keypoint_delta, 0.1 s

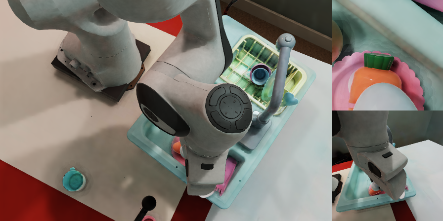R 56 705 122, -11 99 -3, -1 -3 -100, 40. Camera 828, 0 96 28, 100 0 0

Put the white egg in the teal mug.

R472476494518497515527506524
